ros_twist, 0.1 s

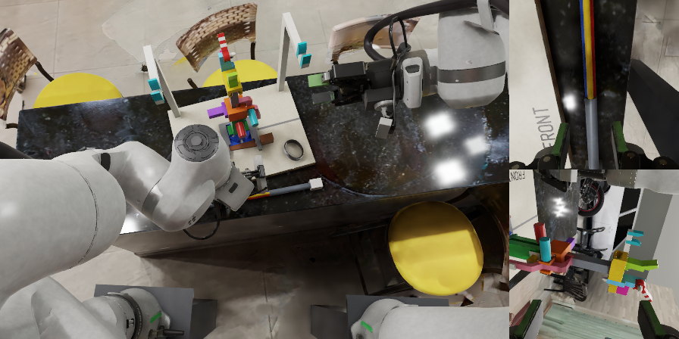R 467 -87 273, -8 97 -24, -15 22 96, 83. L 290 109 68, 0 0 -100, -97 -23 0, 38. Camera 75 5 917, 32 2 -95, 4 -100 -1

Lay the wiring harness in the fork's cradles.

right_twist: {linear: {x: 0.000, y: 0.000, z: 0.000}, angular: {x: 0.00, y: 0.00, z: 0.00}}
right_gripper: {position: 0.083}
left_twist: {linear: {x: 0.002, y: -0.001, z: -0.068}, angular: {x: 0.00, y: 0.00, z: 0.00}}
left_gripper: {position: 0.038}
